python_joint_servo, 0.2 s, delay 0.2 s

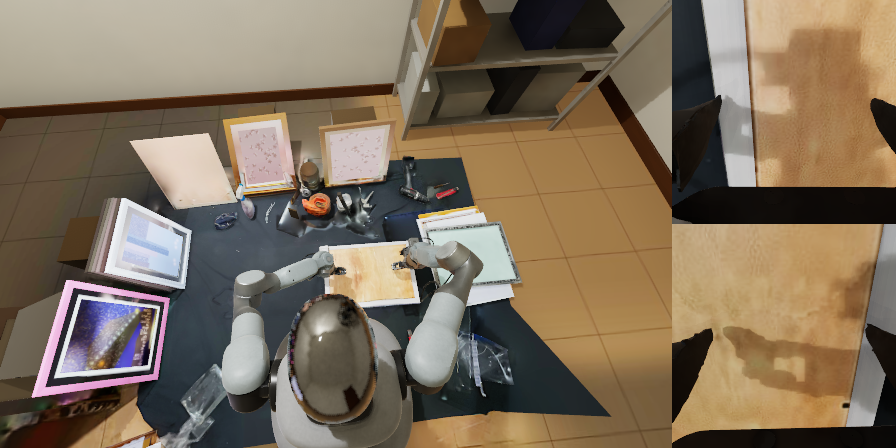R joints 9 56 -118 55 135 -23 -4, 406 -367 37, 0 10 -100, 0 -100 -10, 92. L joints 11 -76 69 -59 -129 23 -42, 397 -2 43, 0 -14 -99, 0 -99 14, 92. Camera 60 -11 1523, 39 -2 -92, -7 -100 -1
right.servo_j([0.156, 0.974, -2.058, 0.957, 2.350, -0.396, -0.068])
right.gripper.move(0.092)
left.servo_j([0.198, -1.328, 1.198, -1.034, -2.251, 0.408, -0.739])
left.gripper.move(0.092)

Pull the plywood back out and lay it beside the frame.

right.servo_j([0.152, 0.860, -2.059, 1.103, 2.293, -0.118, -0.061])
left.servo_j([0.232, -1.268, 1.251, -1.188, -2.121, 0.153, -0.731])
